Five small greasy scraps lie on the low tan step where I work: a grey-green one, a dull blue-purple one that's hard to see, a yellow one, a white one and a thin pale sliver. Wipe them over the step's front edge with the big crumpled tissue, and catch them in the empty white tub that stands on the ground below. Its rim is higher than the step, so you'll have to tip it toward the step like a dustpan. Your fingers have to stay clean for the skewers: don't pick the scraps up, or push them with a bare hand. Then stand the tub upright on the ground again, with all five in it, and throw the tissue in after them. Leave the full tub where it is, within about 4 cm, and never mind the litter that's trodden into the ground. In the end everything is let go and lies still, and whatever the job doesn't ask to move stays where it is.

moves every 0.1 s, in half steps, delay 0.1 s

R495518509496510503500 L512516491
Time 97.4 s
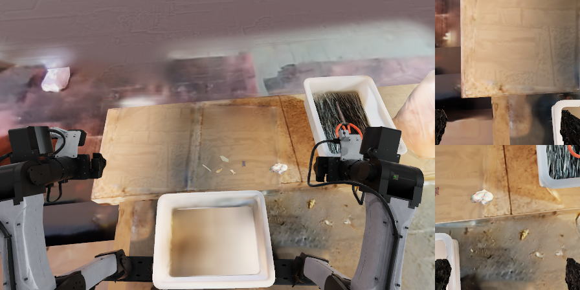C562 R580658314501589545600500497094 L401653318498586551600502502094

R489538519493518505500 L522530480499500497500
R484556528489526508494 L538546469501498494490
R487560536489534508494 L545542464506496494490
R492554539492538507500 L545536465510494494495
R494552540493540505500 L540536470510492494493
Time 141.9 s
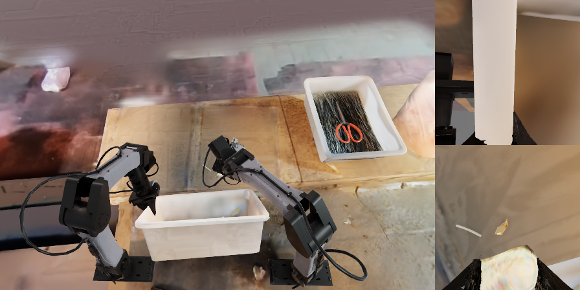C562 R501711337488593534590525463044 L436715291521573435597494525012

R502532570505536498490 L501500510509500496490
R507534575505540498490 L501500510509500496490
R512532569506538497490 L501500510509500496490
R518546567505540496490 L501500510509500496490
R521554565505542496490 L501500510509500496490
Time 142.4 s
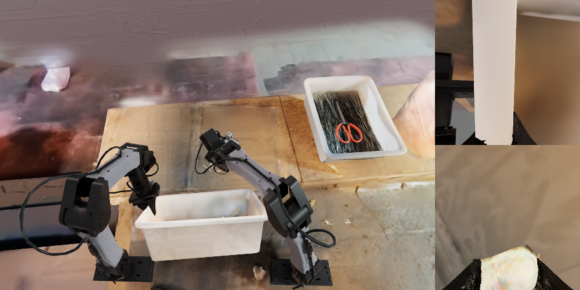C562 R495718349492593537583527451044 L436715291521573435597494525012

R523540554504536497490 L501500510509500496490
R530544528502528497490 L501500510509500496490
R535544508503520495490 L501500510509500496490
R534538484505516496490 L501500510509500496490
R539540458501514494490 L501500510509500496490
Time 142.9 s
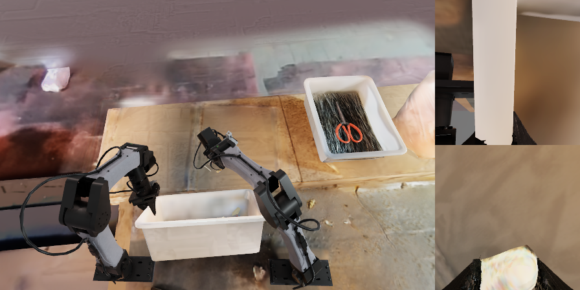C562 R495727355495592539577528442044 L436715291521573435597494525012

R543522435501512494490 L501500510509500496490
R545516411498512492490 L501500510509500496490
R543518403494510490490 L503500511509500496490
R541518397493508492490 L501500510509500496490
R542518395493510492490 L501500510509500496490
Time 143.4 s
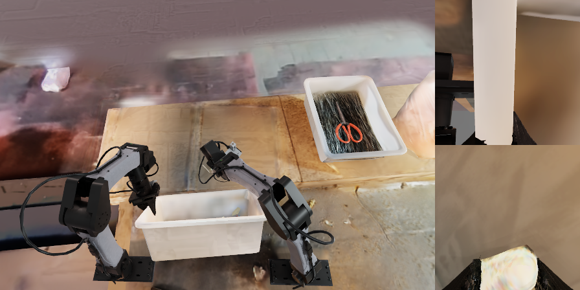C562 R498727343495590543575531442044 L436715291521573435597494525012

R545516399493510492490 L501500510509500496490
R546516397493510492490 L503500511509500496490
R547516396493510492490 L501500510509500496490
R548516401493510492490 L503500511509500496490
R543484430494510490490 L501500510509500496490
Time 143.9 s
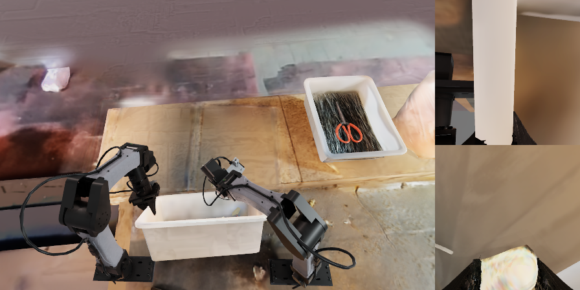C562 R500727327494591542576531443044 L436715291521573435597494525012

R538452460496512491490 L501500510509500496490
R534426484499512493490 L501500510509500496490
R517432519505510496490 L503500511509500496490
R502452545507506495490 L503500511509500496490
R500476557507506492490 L501500510509500496490
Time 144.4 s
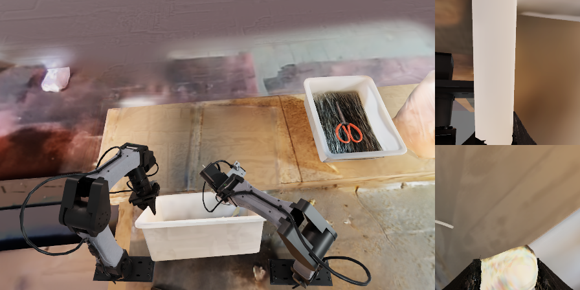C562 R498718324492590542575533443044 L436715291521573435597494525012

R500496566504504489490 L501500510509500496490
R504510571503504486490 L501500510509500496490
R508510568503502486490 L501500510509500496490
R504504571505500487490 L503500511509500496490
R499500575505500487490 L501500510509500496490
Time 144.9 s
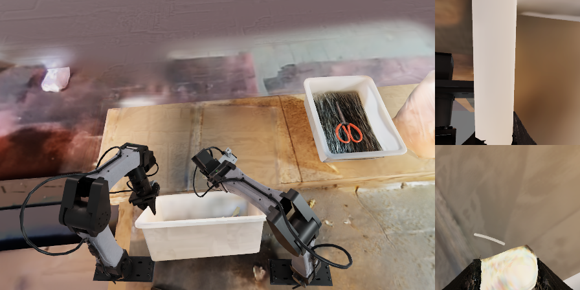C562 R490716338490588546575537445044 L436715291521573435597494525012

R499500572505500487490 L501500510509500496490
R500508573505500487490 L503500511509500496490
R503516573503500486490 L503500511509500496490
R506520567503502486490 L501500510509500496490
R513540562503502486490 L501500510509500496490
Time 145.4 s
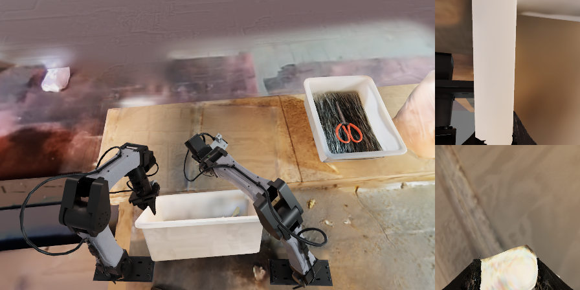C562 R481715354487585552576542450044 L436715291521573435597494525012

R516558557503502486490 L501500510509500496490
R521560548502502488490 L503500511509500496490
R524560534505504491490 L501500510509500496490
R527552517506504494490 L503500511509500496490
R530538491505506496490 L503500511509500496490
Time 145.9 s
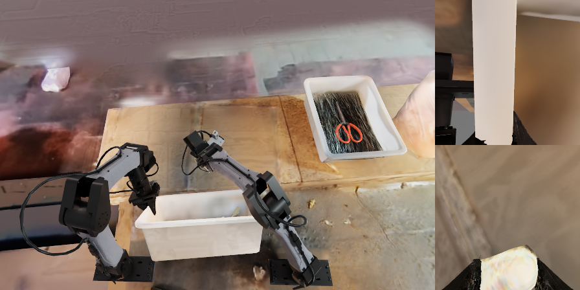C562 R480724360489585551579539452044 L436715291521573435597494525012

R539536467501506494490 L501500510509500496490
R544522442493506492490 L501500510509500496490
R554524416481508485490 L501500510509500496490
R549524413477508485490 L501500510509500496490
R551526400471508482490 L503500511509500496490
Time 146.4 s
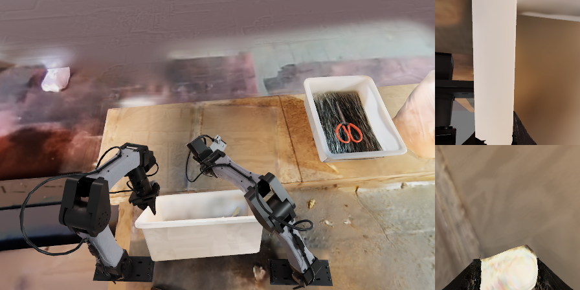C562 R482726355487584553578541453044 L436715291521573435597494525012

R558526388467508482490 L503500511509500496490
R559526393467508482490 L501500510509500496490
R561526385464508482490 L501500510509500496490
R562526381461508483490 L501500510509500496490
R561524387463508484490 L503500511509500496490
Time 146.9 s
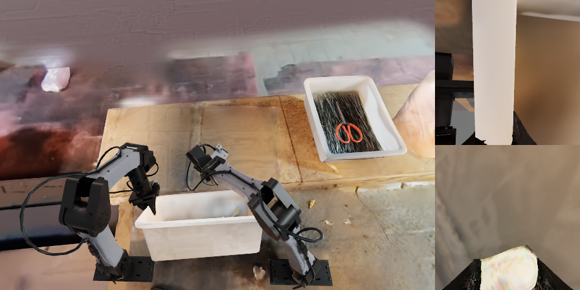C562 R485727341492590543579532448044 L436715291521573435597494525012

R561524383466508483490 L501500510509500496490
R561524378468508484490 L501500510509500496490
R561522383470508483490 L503500511509500496490
R553490408474506485490 L501500510509500496490
R548458438480508487490 L501500510509500496490
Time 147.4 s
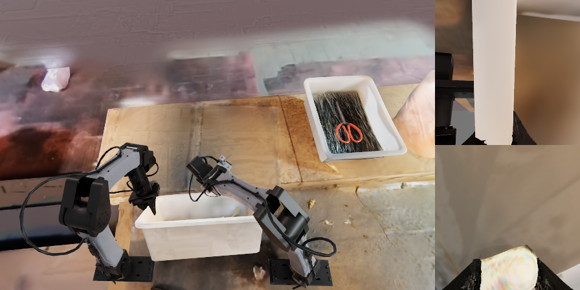C562 R488727327494594534580525446044 L436715291521573435597494525012

R544442458485508489490 L503500511509500496490
R541422454483498490490 L501500510509500496490
R539414446477488492490 L501500510509500496490
R548414430472478489490 L503500511509500496490
R553422424468472487490 L503500511509500496490
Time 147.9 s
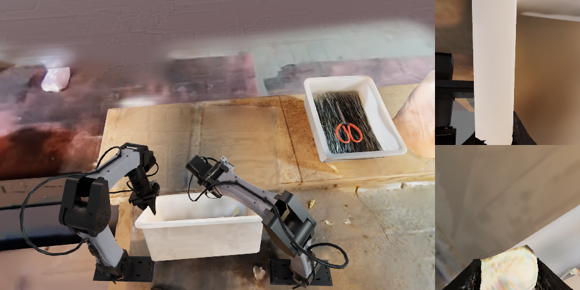C562 R491719321496597525583517446044 L436715291521573435597494525012

R552444435473478487490 L501500510509500496490
R550450439473480487490 L503500511509500496490
R548454442475482488490 L501500510509500496490
R546452446476482489490 L501500510509500496490
R545452452480484491490 L503500511509500496490
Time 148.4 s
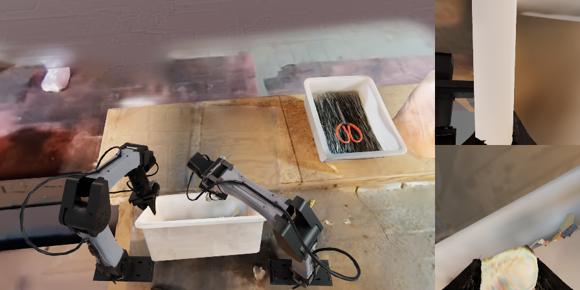C562 R494710313497599512590508458044 L436715291521573435597494525012

R543454455483488490490 L501500510509500496490
R542460462484490491490 L503500511509500496490
R541462463484494491490 L501500510509500496490
R540464465486494492490 L501500510509500496490
R539464467486494492490 L503500511509500496490
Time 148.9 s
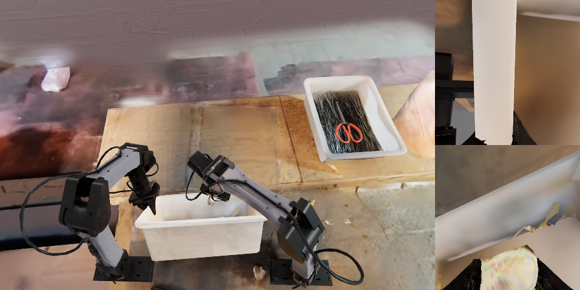C562 R495706308498600505594503465044 L436715291521573435597494525012

R541464468488494493490 L503500511509500496490
R539466471490498494490 L501500510509500496490
R537470475492500493490 L503500511509500496490
R534474480492502493490 L503500511509500496490
R533476482494502494490 L501500510509500496490
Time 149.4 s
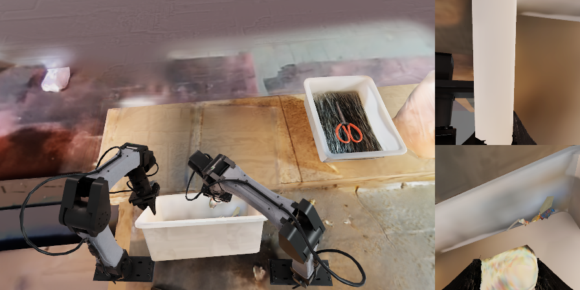C562 R496704306499600501595501469044 L436715291521573435597494525012

R532476484494502494490 L501500510509500496490
R533478482494504494490 L503500511509500496490
R529480484494504494490 L503500511509500496490
R523488488496502495490 L501500510509500496490
R514496492 L501500510509500496490
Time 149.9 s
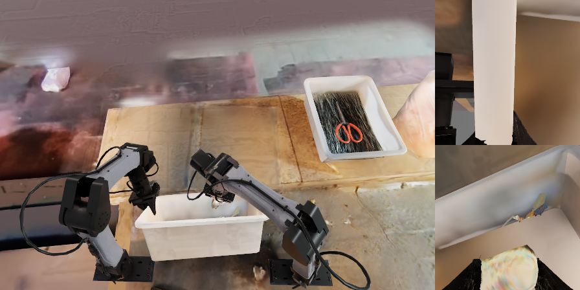C562 R499701305500600500595500469044 L436715291521573435597494525012

R506502497 L503500511509500496490
R503504499 L501500510509500496490
L501500510509500496490
L503500511509500496490
L503500511509500496490
L501500510509500496490
L503500511509500496490
L503500511509500496490
L503500511509500496490
L501500510509500496490
L501500510509500496490
L503500511509500496490
L506490494510500494490
L508478477512500495490
L510468462516502495490
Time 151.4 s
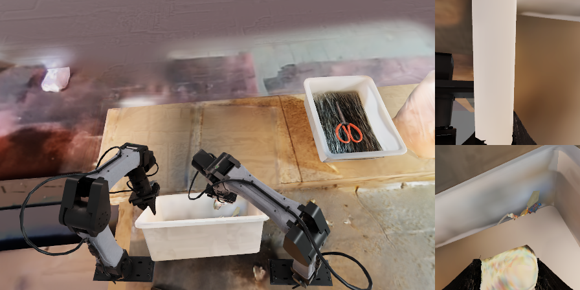C562 R500701304502600499595498468044 L436715290521573435597494525012

L513458448516502495490
L521450454523504497490
L531448465526506494490
L536452477533508491490
L540458486536508488490
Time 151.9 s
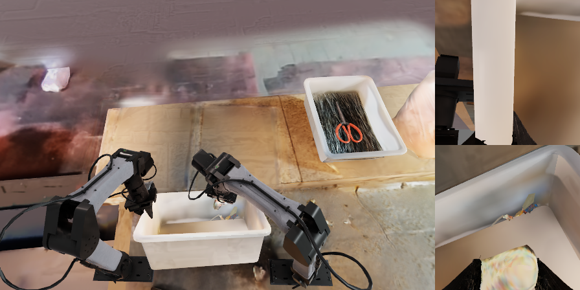C562 R500701304502600499595498469044 L435709288515585449598496522012

L540470486537504484490
L541480475532502484490
L538490464528504483490
L538494464529506484490
L541498468530506483490
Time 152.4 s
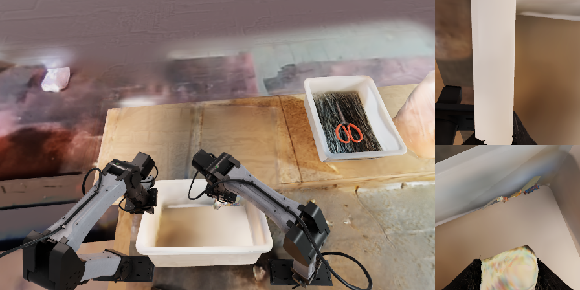C562 R500701304501600499595498469044 L436707291510597480599493515012

L542500473533506482490
L542506478536504481490
L540512481537502479490
L539518487539502478490
L538522494542500478490
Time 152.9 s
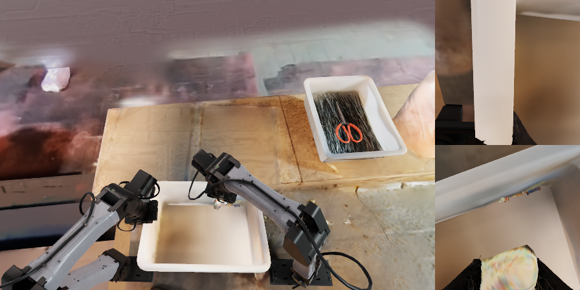C562 R500701304501600499595498469044 L436709286508600502599492509012

L541522500545500477490
L544520506548498476490
L546518512539498476490
L543520517529496477490
L539522520522496478490
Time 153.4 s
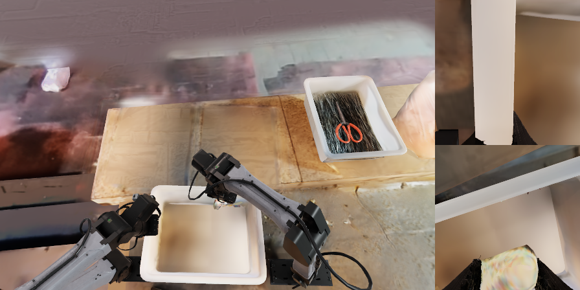C562 R500701304501600499595498469044 L437716283508597521599490504012

L538522519519496478490
R501514482 L537522516518498480490
R502526467 L534524512515498481490
R501540445 L533524511514498483490
R492534436505502507490 L529524509513498484490
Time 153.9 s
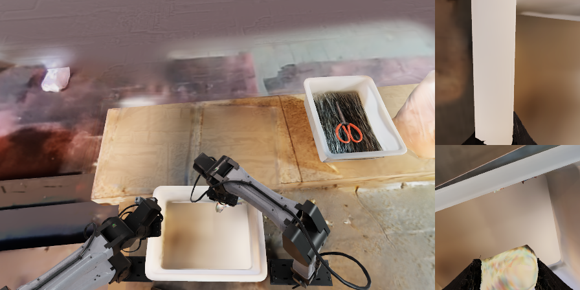C562 R503707301505600496595494469044 L438721284511596525599487505012

R484522438509502512490 L526520507512500486490
R478528449509498512490 L521516507510500490490
R476538457509494512490 L517512503509502491490
R477534467508494511490 L514508503508502493490
R476542473508488511490 L513510501506502494490
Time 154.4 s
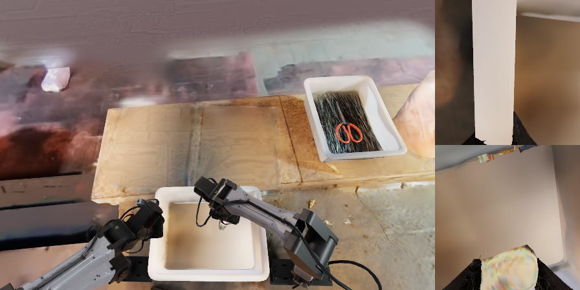C562 R505719287507600495596492475044 L440725284514596526599484506012

R472546480508480514490 L510510499505502496490
R474536485507482513490 L511510497505502496490
R474536485505478512490 L511510497505502496516
R470538488505476512490 L510510499505502496516
R477530487504480509532 L510510499505502496538
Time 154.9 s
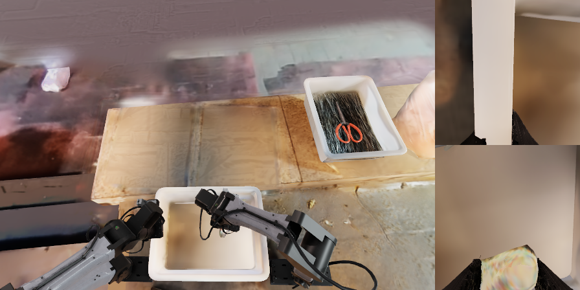C562 R503728285504600498598495482044 L440724284514595527599484506020

R481518489502486505532 L506512494502502497525
R482506495502492505521 L499514490500502500513
R485502494501494503500 L496512491
R489502491 L497506494
R491502491 L497504496
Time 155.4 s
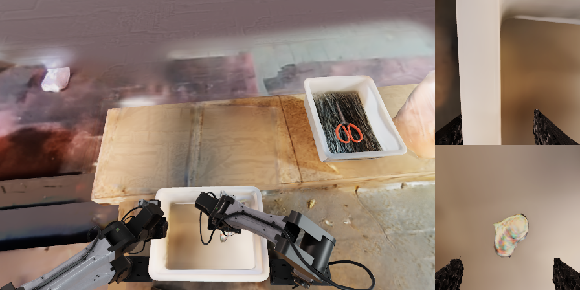C562 R502730284502600499599498488074 L441725284517594528598482504051

R492502493 L494484503
R495502497 L491466511
R496480503 L488444518
R497460505 L486424522
R500422509 L477418521497504505500
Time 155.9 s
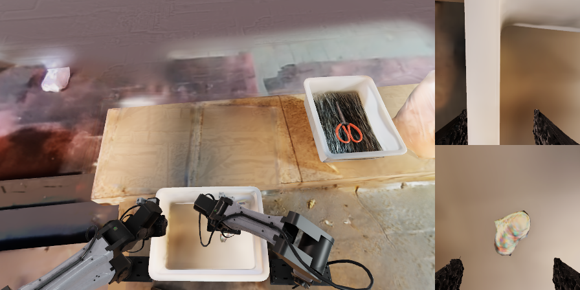C562 R501731283502600499599498490074 L441721286517594531598481506051

R503388511 L467424518497508510500
R511362513 L446426523496510519500
R522352510 L432424528497512526500
R541360509512498495500 L424424533500514530500
R553372507524496490500 L423426535499516531500
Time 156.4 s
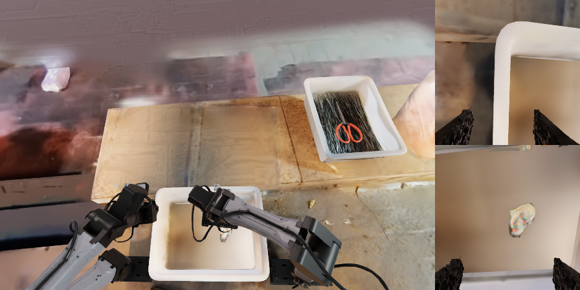C562 R497713286498600501600502492074 L434704296512592537598484507051

R561388506531494490500 L435446521497516530500
R553402511534494489500 L450462511494514527500
R543416513531496490500 L462474502495512522500
R538428514527496492500 L465480501495508518500
R533444514522498494500 L470484501494506515500
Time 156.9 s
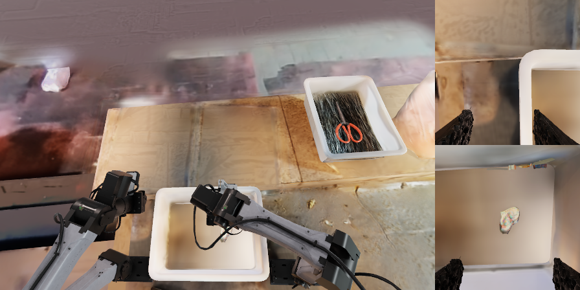C562 R503697287500599514600500496074 L426695302505592538600495501051

R532446513521498496500 L478488499495504513500
R525446512520498497500 L483492497494502510500
R524446511519498499500 L483492497495502509500
R521444512521500500500 L486492497495502509500
R523446513521500500500 L486492497496502507500
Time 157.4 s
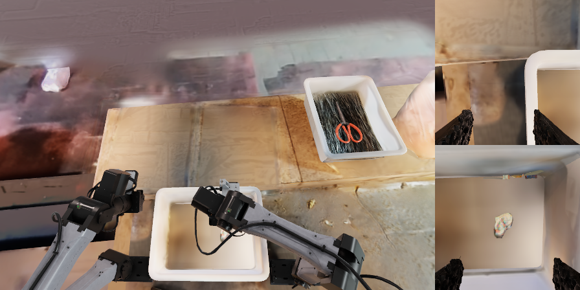C562 R505693287502598521600498498074 L425694302503592538600497499051

R521446512519500499500 L488494498496500507500
R521448512518500501500 L490498497
R519454511515500502500 L494500499
R518460508513500501500
R518462508512502500500
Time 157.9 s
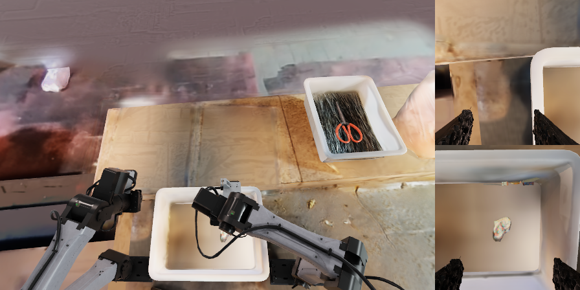C562 R506690288502597525600498499074 L423694302500593536600501499051

R517464507512502500500
R516464509511502501500
R512470507511502501500
R510482503506502501500
R505494503
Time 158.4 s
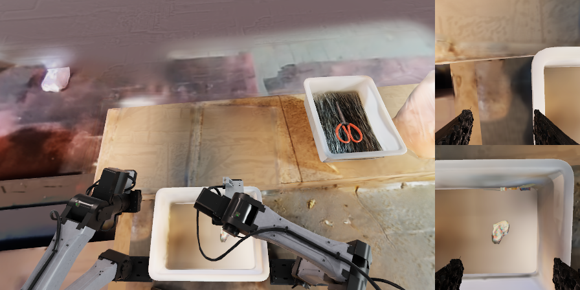C562 R507686289501596529600499499074 L423694302499593536600501499051

hold
hold
hold
hold
hold
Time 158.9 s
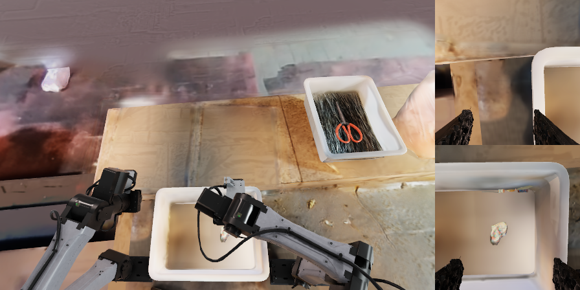C562 R508686289502595530600498499074 L423694302499593536600501499051

hold
hold
hold
hold
hold
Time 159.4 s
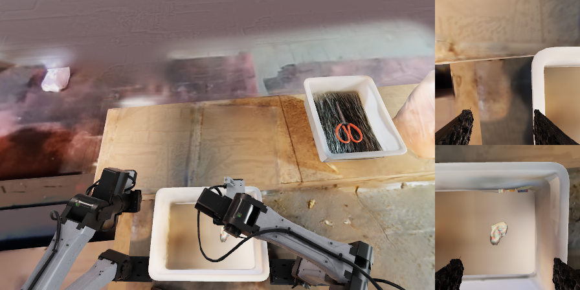C562 R508686289502595530600498499074 L423694302499593536600501499051

hold
hold
hold
hold
hold
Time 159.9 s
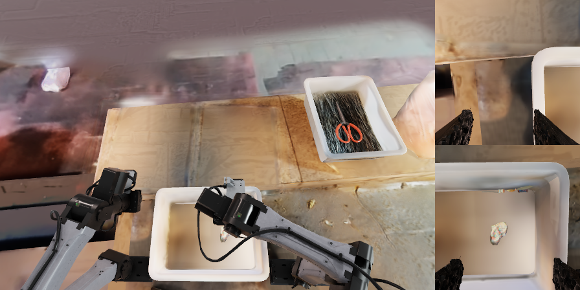C562 R508685289502595530600498499074 L423694302499593536600501499051

done
